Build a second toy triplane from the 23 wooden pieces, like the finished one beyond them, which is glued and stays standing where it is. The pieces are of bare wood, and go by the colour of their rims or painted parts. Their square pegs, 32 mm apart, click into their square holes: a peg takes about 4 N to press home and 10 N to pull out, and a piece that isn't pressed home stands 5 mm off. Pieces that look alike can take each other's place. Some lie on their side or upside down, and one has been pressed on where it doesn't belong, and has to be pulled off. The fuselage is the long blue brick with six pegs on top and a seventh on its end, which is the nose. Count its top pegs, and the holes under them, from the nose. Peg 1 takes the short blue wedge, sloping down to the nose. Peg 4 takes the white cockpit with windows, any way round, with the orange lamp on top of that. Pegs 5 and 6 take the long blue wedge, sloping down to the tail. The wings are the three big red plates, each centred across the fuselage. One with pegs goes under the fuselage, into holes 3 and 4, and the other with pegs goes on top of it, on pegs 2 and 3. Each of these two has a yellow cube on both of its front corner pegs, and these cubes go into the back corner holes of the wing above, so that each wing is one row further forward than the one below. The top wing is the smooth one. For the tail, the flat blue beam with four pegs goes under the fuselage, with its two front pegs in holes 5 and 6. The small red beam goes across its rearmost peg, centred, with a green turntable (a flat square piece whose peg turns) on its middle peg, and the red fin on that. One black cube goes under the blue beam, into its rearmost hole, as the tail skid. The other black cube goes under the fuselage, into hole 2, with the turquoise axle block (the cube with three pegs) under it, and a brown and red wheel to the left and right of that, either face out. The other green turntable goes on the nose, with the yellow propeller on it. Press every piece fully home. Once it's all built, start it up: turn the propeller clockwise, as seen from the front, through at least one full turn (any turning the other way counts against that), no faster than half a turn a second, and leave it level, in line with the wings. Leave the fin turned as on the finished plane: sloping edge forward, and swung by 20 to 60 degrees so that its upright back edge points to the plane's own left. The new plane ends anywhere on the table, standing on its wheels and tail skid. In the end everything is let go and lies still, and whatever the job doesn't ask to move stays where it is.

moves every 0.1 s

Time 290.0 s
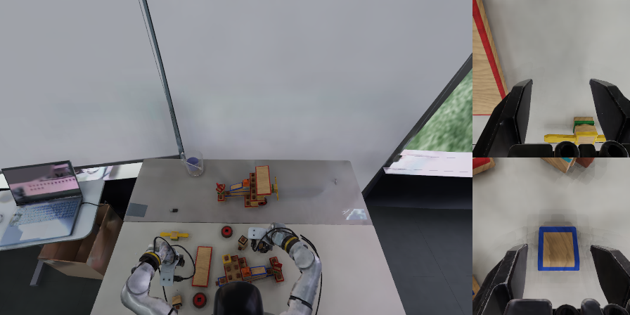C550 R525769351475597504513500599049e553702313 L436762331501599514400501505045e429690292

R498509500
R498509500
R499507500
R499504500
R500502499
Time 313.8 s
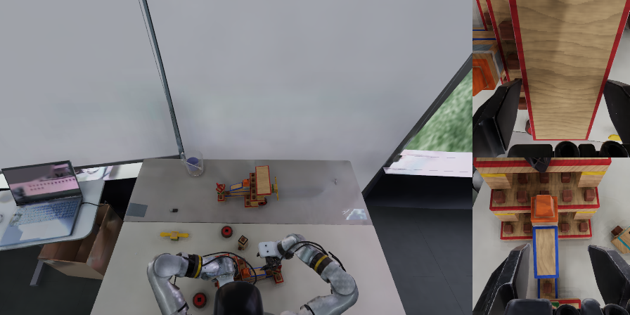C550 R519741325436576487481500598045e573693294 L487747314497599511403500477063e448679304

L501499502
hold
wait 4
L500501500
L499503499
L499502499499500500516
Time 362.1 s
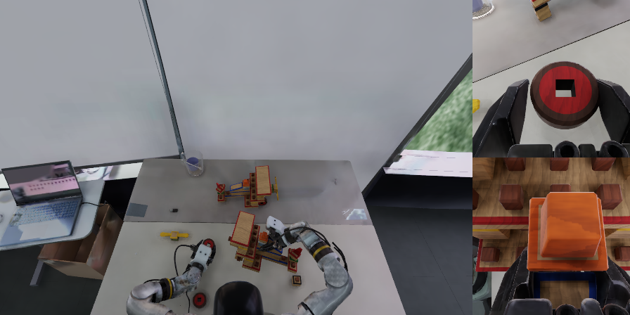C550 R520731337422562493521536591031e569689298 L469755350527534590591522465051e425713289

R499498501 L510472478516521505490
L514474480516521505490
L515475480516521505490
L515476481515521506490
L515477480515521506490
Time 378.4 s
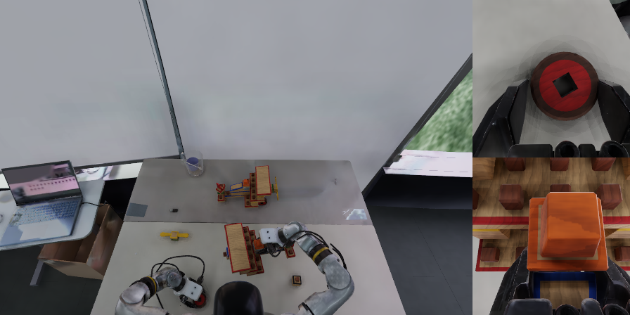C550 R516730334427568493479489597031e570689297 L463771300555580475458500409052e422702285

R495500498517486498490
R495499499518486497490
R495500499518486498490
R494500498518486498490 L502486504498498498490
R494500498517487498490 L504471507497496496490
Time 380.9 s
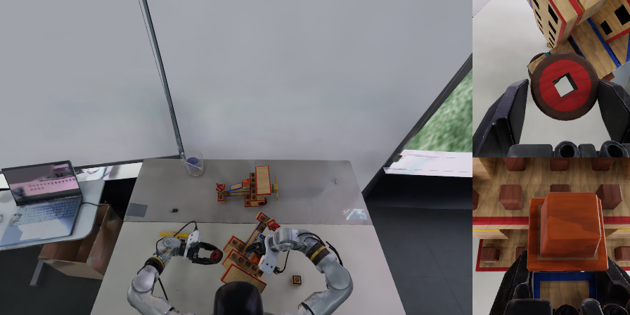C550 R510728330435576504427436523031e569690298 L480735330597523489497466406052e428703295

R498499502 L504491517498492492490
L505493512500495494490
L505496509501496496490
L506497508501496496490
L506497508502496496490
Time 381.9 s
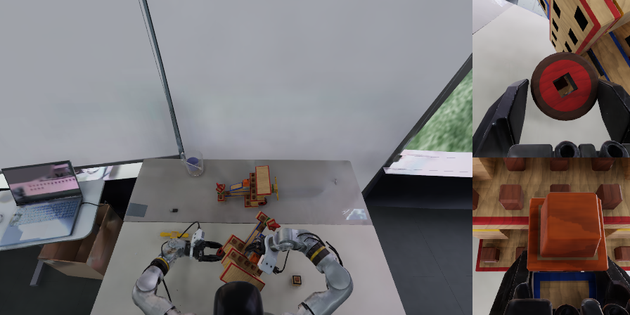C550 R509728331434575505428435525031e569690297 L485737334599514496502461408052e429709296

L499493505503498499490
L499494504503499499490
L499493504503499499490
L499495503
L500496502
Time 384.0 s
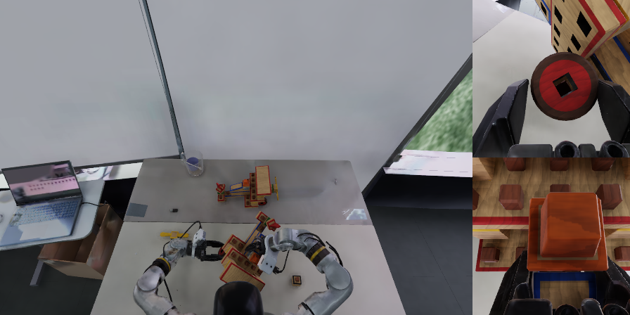C550 R509728331434575505428435525031e569690297 L487737335599512498502463407052e430710297

L501502498
L500502499
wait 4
L499501500499500500490
L499502500
L499502500
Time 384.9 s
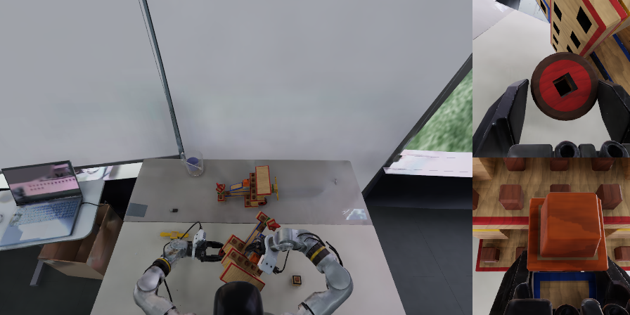C550 R509728331434575505428435525031e569690297 L487738335599511498502462407052e430710297

hold
L501502499
L502503499
L503503499
L503502499
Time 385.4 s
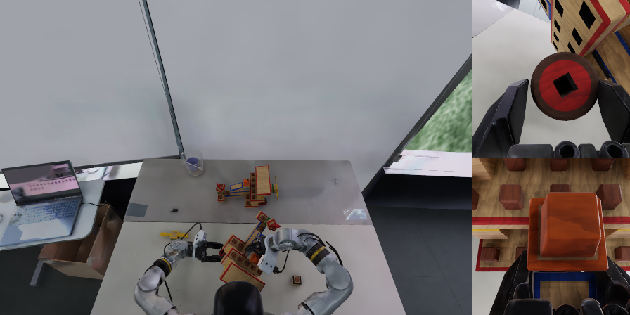C550 R509728331434575505428435525031e569690297 L487739335599511498502462408052e430711297

L502502499
L502502498
L502503498499501500490
L502503498
L501502499
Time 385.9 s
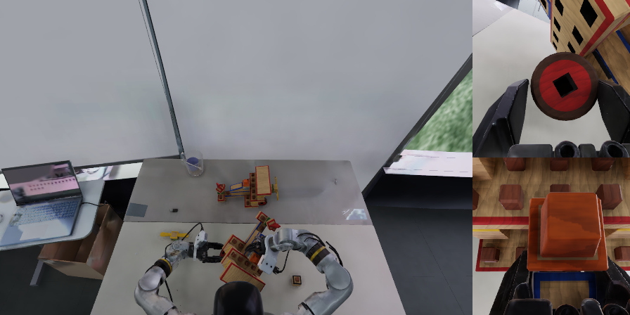C550 R509728331434575505428435525031e569690297 L488739334599511497502461408052e430711297

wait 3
R499499500 L502503497
R498498501501500501490 L504505496498501501490
R498496501 L506507495
R497495501501500502490 L506508494497502500490
R496495501501500503490 L505507494498502500490
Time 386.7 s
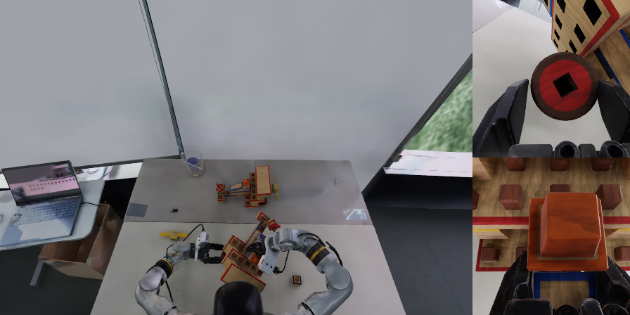C550 R510728330435576505427436524031e569690297 L489741334599511497502460409052e430712297

R495494502501500503490 L503504495
R495493502501500504490 L502503495
R495493502501500504490 L502502496
R495493502501500504490 L502502496
R496495502501500503490 L501500498
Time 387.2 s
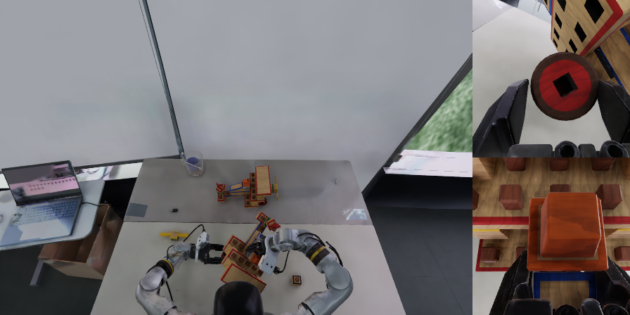C550 R510728330435576504427436524031e569690298 L490741334599510497502460409052e431713297

R497497501 L499498500500501500490
R499499501500501501490 L498497502501500500490
R500500500 L497495503
L498496503
L498496502
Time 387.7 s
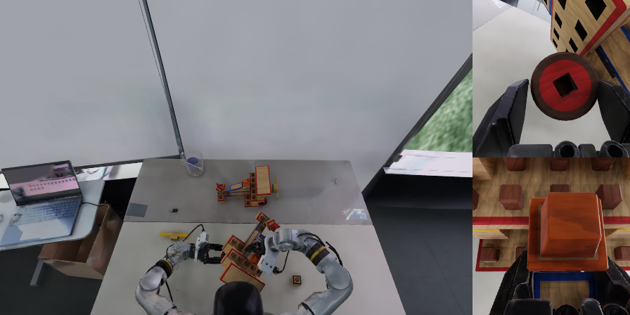C550 R509728330433574505428435524031e569690298 L489741334599511497501460409052e431712297

L499497502
L499497502
L499497502
L499497502
L499497502
L499498502
hold
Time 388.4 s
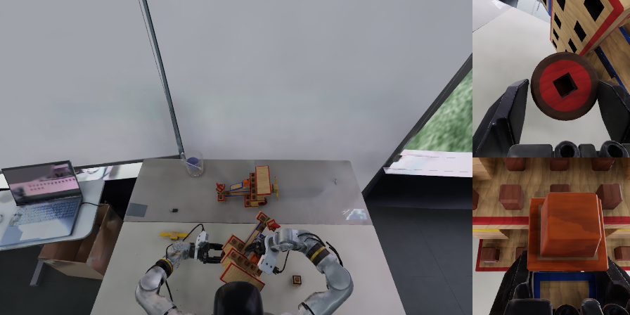C550 R509728330433574505429434525031e570690297 L489740334599511496501460408052e431712297

hold
hold
hold
L500500500501499500516
L500500500501499500516
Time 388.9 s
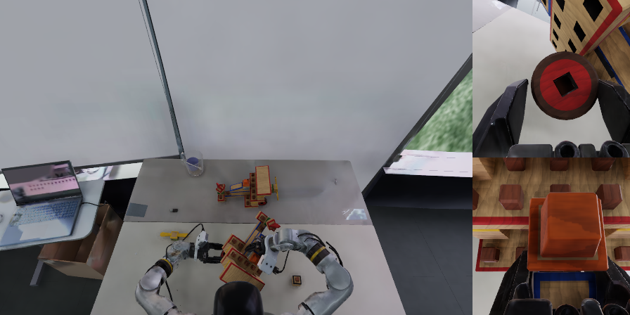C550 R509728331433574505429434525031e570690297 L489740334599511497501460408059e431712297

L500500500501499500513
hold
hold
hold
hold
L488500501
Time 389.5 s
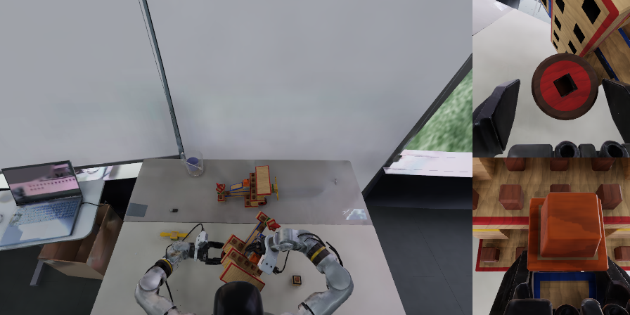C550 R509728331434575505428435525031e570690297 L489740334599511498502461408066e430712297

L475499502499500501500
L463505509498490506500
L457511515497479510500
L455517518497471513500
L460520517497470514500
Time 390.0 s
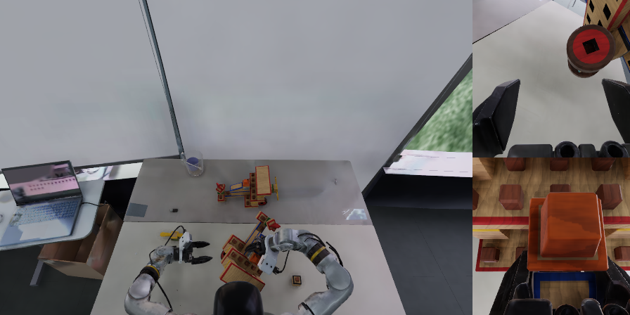C550 R509728330434575505428435525031e570690297 L471744338595524522530462413066e425708290

L459520519497469515483
L460520519497469515483
L459522518497468515491
L457523518496467516500
L457522517496468516500
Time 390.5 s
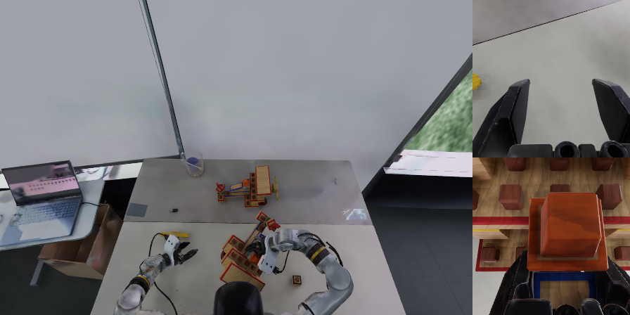C550 R509728330434575505428435525031e570690297 L452752346565546560575473440050e421703282

L456522517496468516500
L455522516497468516500e498503494
L453522516497467516500e499507498
L453520517498467516500
L454515520499468516500
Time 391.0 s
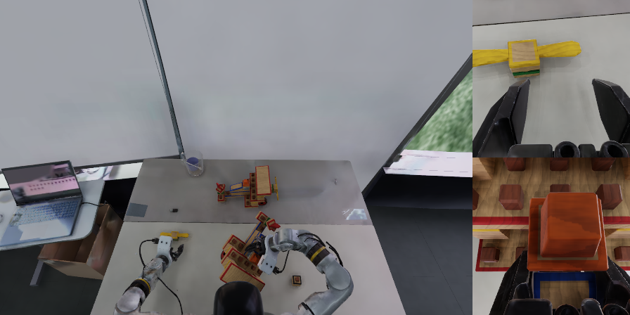C550 R509728330434575505428435525031e570690297 L433761353518559579598492483050e421704281

L468512511499478510500
L481506504499489506500
L492502500499496502500
L496502500
L497502500
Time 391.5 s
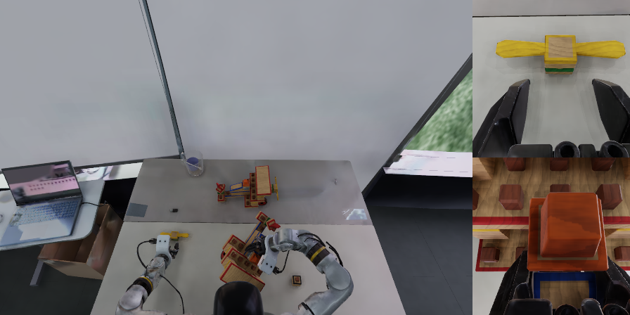C550 R509728330434575505428435525031e570690297 L427763355503561579600499497050e422706283

L498501500
hold
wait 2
L501505508500501500500
L502510515
L500511515
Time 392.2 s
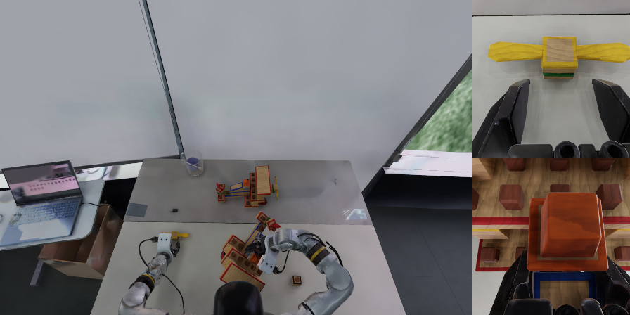C550 R509728330434575505428435525031e570690297 L428766358503562579600498497050e423709285

L499510513
L497507511
L497506510
L497505508
L498504508
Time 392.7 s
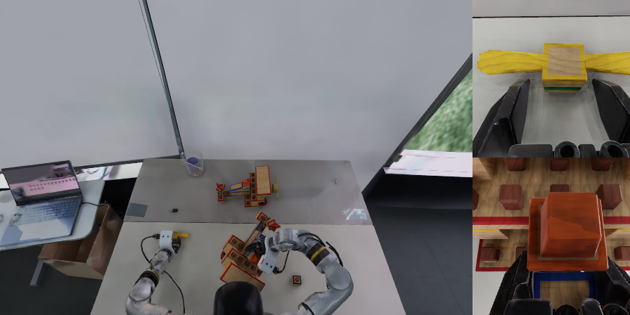C550 R509728330434575505428435525031e570690297 L428770362503562579600499497050e425713289

L499503506e503510501
L500504506e503511501
L499504506
L499501506
L498502502
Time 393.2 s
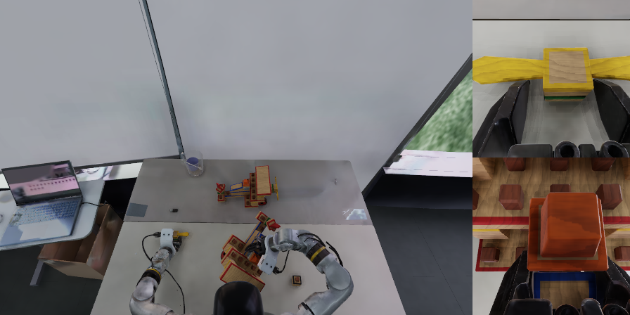C550 R509728330434575505428435525031e570690297 L428771365503561579600498498050e427716291

hold
L500501500500502501460
L500501499500502501460
L500500499500501501464
L500500500500501501470
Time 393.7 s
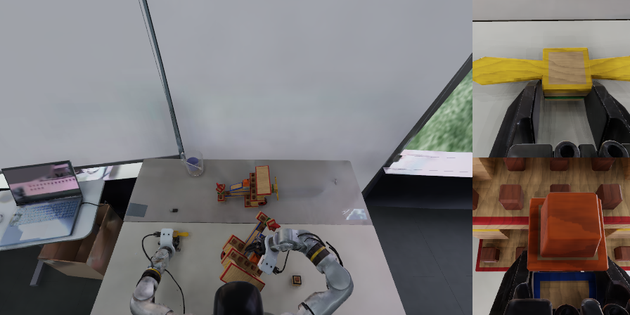C550 R509728330434575505428435525031e569690297 L428771365503561579600499497031e427716291

L500501499500501501470
L499500500500500501470
hold
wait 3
R504504502493502503490 L503490497503504502490
R508509504487504507490 L507480494506508504490
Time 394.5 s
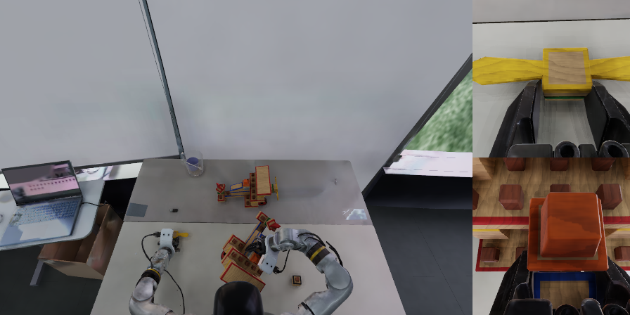C550 R510729331433574503429435527031e569691298 L427769364504560580600501495031e426715290

R512511505482507510490 L515480490510513506490
R513510505482507511490 L519487487511516508490
R511508505482507512490 L520490486513518509490
R510507505482506513490 L519488487514518509490
R511507505482507512490 L519489486514518509490
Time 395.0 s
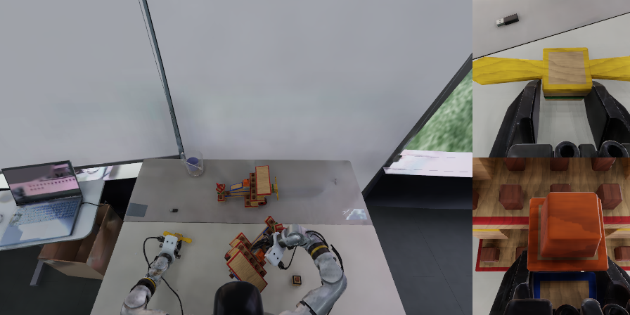C550 R515735333424564490442438553031e568697301 L434764359516548586595517473031e423713284

R512506505482507512490 L519489486514518509490
R508501504489505509490 L518489485514519509490
R503498502495502506490 L517489484514518509490
R500495500 L517489484513518510490
R500498499 L516490484513518510490
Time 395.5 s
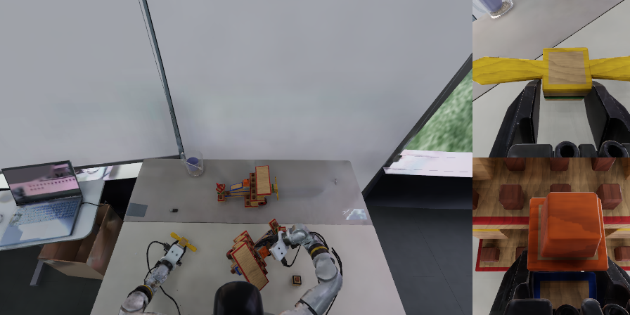C550 R517737335418556487450442564031e567702303 L442759353534534588581537454031e421713281

R500498498 L516490484513518510490
R500498499 L515491483513517509490
R499499499 L515491483513517509490
R500499499 L515492482513517509490
L514492483513517510490
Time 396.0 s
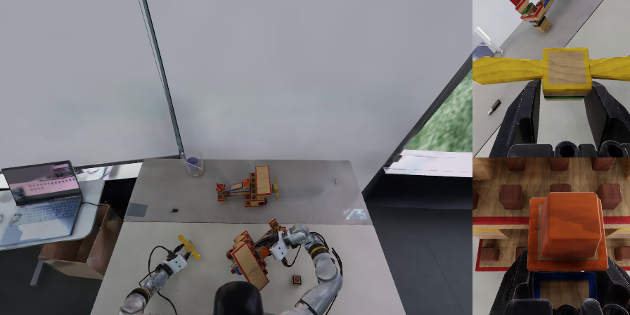C550 R517736335418555487451441564031e567702303 L449754346552524582560558445031e421713280

L515492483513517510490
L514491483513517510490
L514491483513517509490
L515490483513518509490
L515490484513517509490
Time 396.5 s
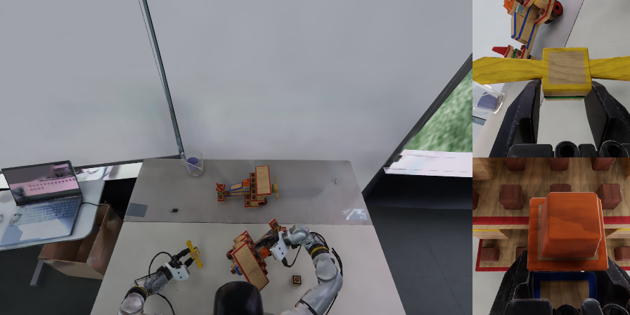C550 R517736334418555487451441564031e567702303 L455751340568519571537575445031e421712280

L515489484513517509490
L515490484513517509490
L516489484513518509490
L516490484513518509490
L516490483513517508490
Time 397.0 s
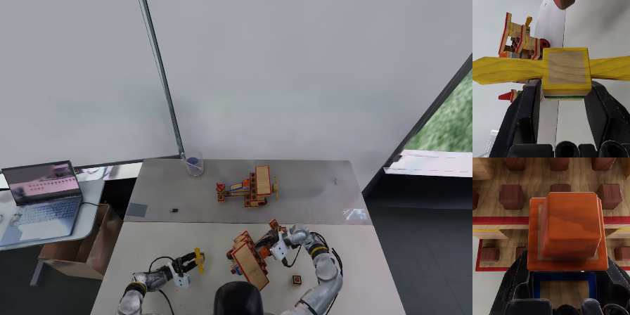C550 R517736334418555487451441564031e567702303 L463747333583519552507589455031e421709280

L516490483513517508490
L516490484513517508490
L516490485514517509490
L516490484513517509490
L516490484513517509490
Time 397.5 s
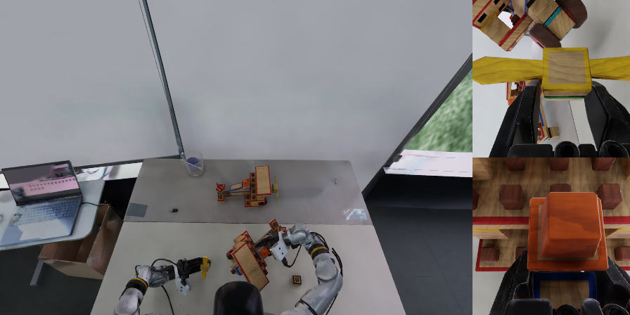C550 R517736334418555487451441564031e567702303 L469744326591524535486595472031e421706280

L516490485513517508490
L516491485513517508490
L516491484513517508490
L516490484513517509490
L515490484514517509490
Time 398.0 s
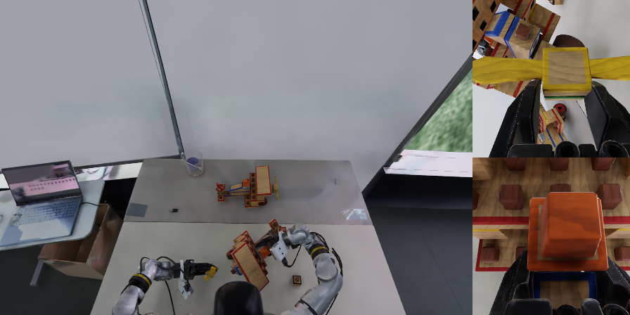C550 R517736334418555487451441564031e567702303 L476739319593534514466594499031e421702280

L516490484513517508490
L516491483513518508490
L516491483513518508490
L515492484512517508490
L514493485510514507490
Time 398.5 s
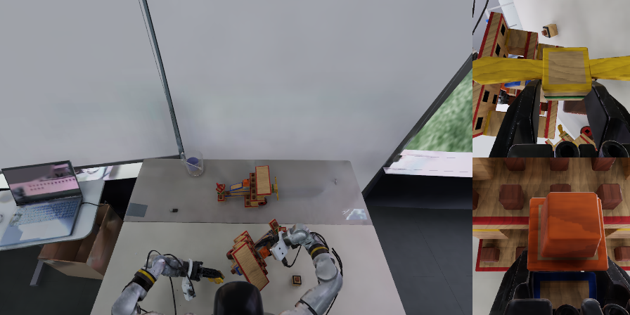C550 R517736334418555487451441564031e567702303 L483736313588547498455585527031e422700282

L512494488507512505490
L511495493504508503490
L511496498502505501490
L511496500501503500490
L511496501501503499490
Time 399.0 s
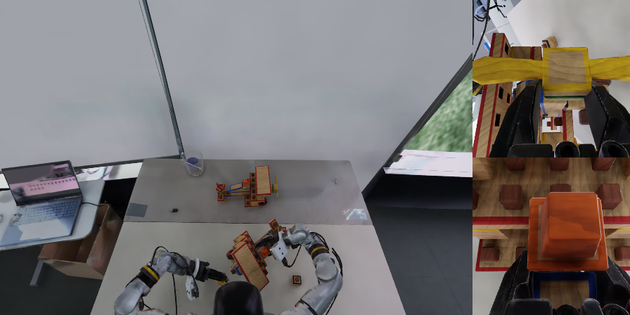C550 R517736334418555487451441564031e567702303 L487735311584553492453580538031e423700285

L511496501501503499490
L509497501
L506497500
L504497500
L504497500
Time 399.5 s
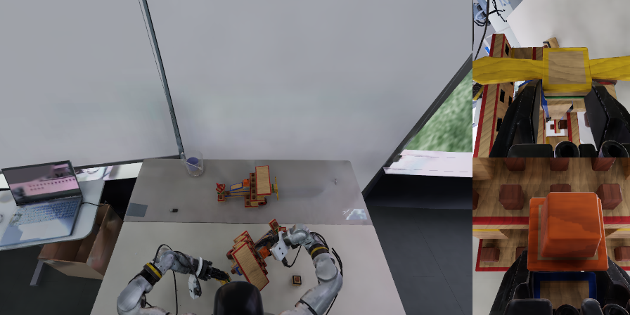C550 R517736334418555487451441564031e567702303 L488735312584554491454579540031e423700287

L504497500
L503497500
L502498500
hold
hold
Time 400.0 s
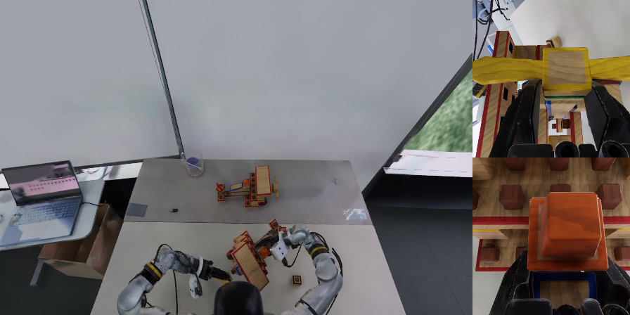C550 R517736334418555487451441564031e567702303 L489734312585552491455580539031e424701287

hold
hold
L502501501
L504501502
L506501503
L506501505
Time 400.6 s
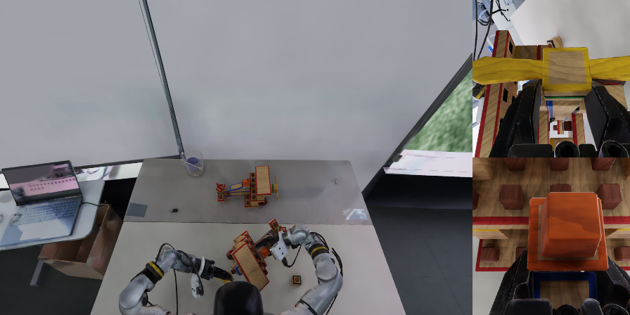C550 R517736334418555487451441564031e567702303 L491734312585552490455580540031e424701288

L503501504
L501501502
hold
hold
hold
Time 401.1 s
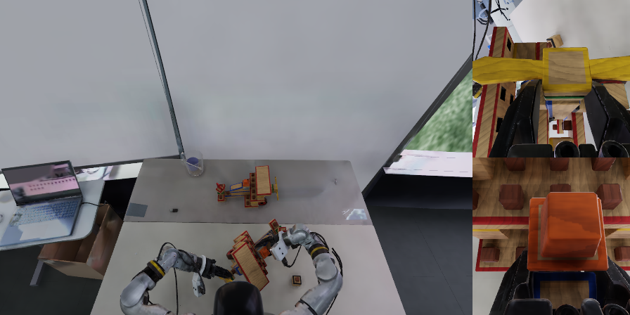C550 R517736334418555487451441564031e567702303 L492735313585552491455580540031e425702289

hold
L499500501
L500500502
hold
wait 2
L501500501
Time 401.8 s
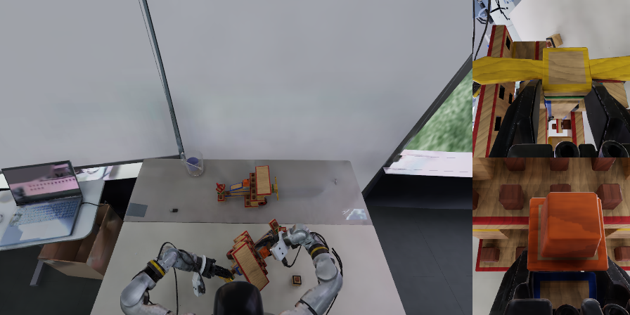C550 R517736334418555487451441564031e567702303 L492735313585552491455580539031e425702290

L502501501
L502501502
L502500502
L502500502
L502500502
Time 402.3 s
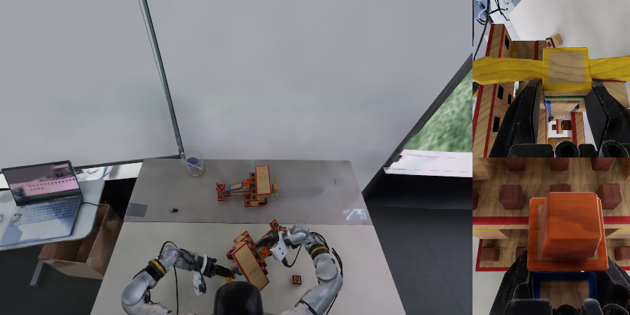C550 R517736334418555487450442564031e567702303 L492735314585552490455580540031e425702291

L502499503
L501499503
L501499502
L500500500
hold
R499500500 L502499503
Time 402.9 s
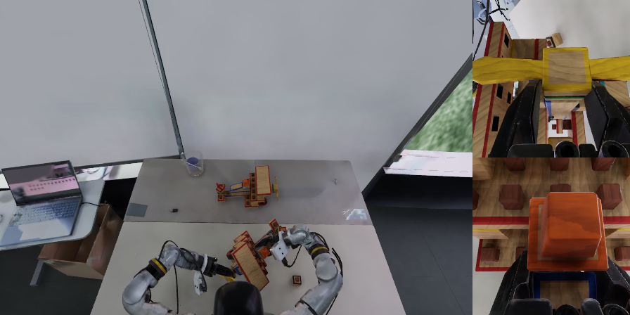C550 R517736334418555487451441564031e567702303 L493735314585552490455580540031e426702291

R499500499 L504498506501499499490
R498500499500499500490 L505497509502498498490
R497500498 L506496509502498498490
R497499498 L505496509503498498490
R497499498 L504496508502498498490
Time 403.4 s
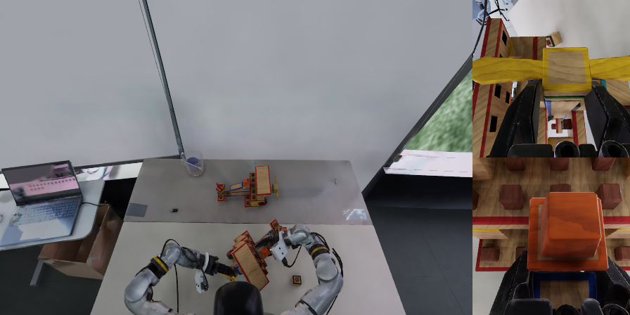C550 R518737335418555487451442565031e567702303 L494735315584553490455580540031e426703293

R497499498 L504496507502498498490
R497499498 L504496506502498498490
R496499498501497501490 L504496506502498498490
R497499499 L502497503
R498499499501498500490 L501498501501499499490
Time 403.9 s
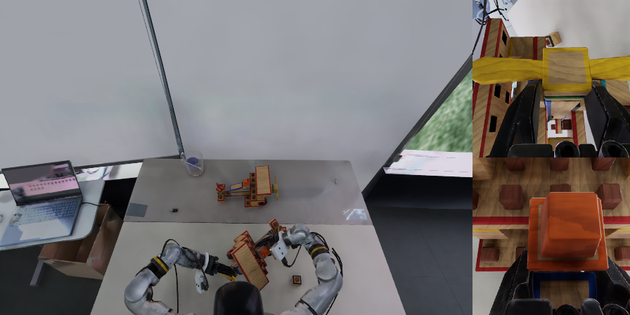C550 R517737335418555487451442565031e567702303 L494735316584553490454580539031e426703293

R500499500 L500499498500500499490
R501499500500500500490 L500499498
hold
R502499501
R502499501
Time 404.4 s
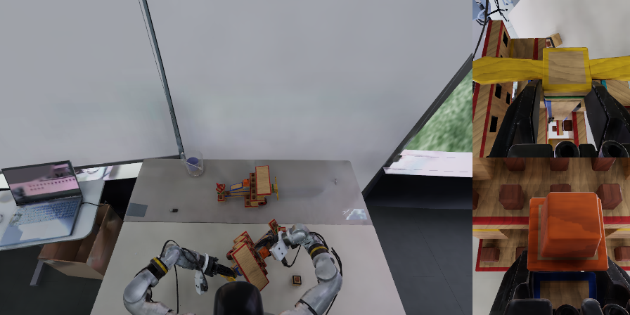C550 R517737334418555486450442564031e567702303 L493735315584553490455580539031e426702292

R502499501
R501499501
hold
hold
hold
R499500500 L503498506501499499490
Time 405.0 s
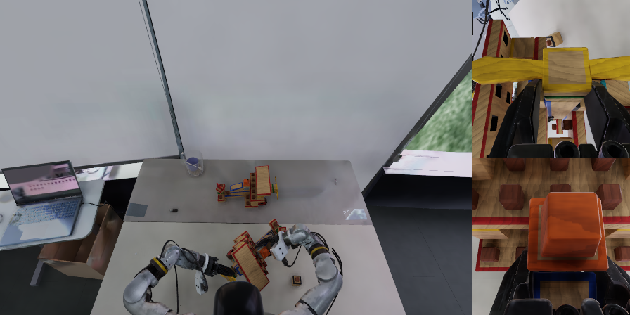C550 R517736334418555486450442564031e567702303 L494735315585552490455580539031e426702292

R498500499500499500490 L506496510503498498490
R498500499 L505496509503498498490
R497500498 L503496507504500497490
R496500498500498500490 L502496506504501496490
R496500497 L502496505504499496490
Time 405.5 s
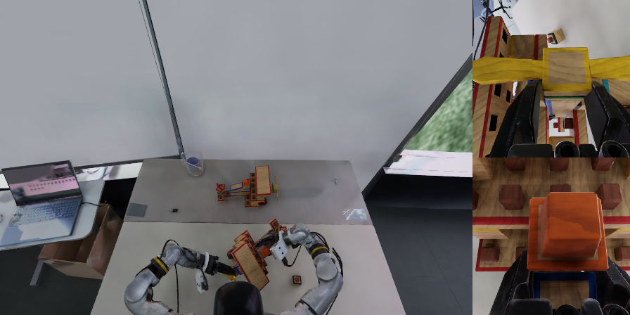C550 R518736335418556487450442565031e567702303 L494735316586550491457581541031e426703292

R496501497 L502496505503496498490
R496501497500497501490 L503496504502494500490
R497501497 L503497505500494501490
R497501497 L504497505498497502490
R498501498 L504496506498499502490
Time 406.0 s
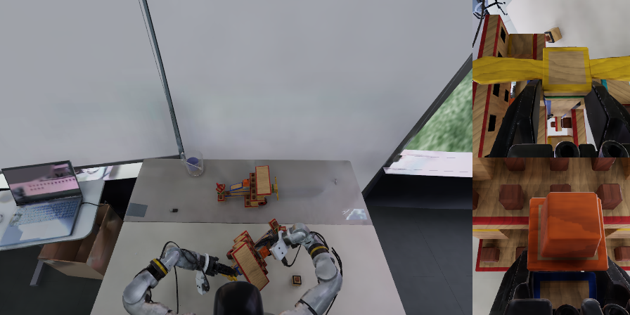C550 R517736335418556487450442564031e567702303 L494735316585553493453580539031e426703291

R498500498 L503496506499501501490
R497501497 L503496505499503500490
R497501496 L502497504501503498490
R497501496 L502497504503503496490
R496501496 L502497504504501495490
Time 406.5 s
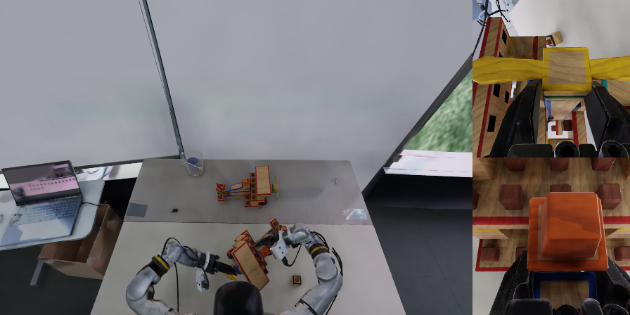C550 R518736335418556487450442564031e567702303 L494735316585552489456580540031e427703294

R496501496 L502497504505499495490
R496501496 L503497504503497497490
R497501496 L503497503501496500490
R498501497 L502498502500498501490
R498501497 L500499499499499501490
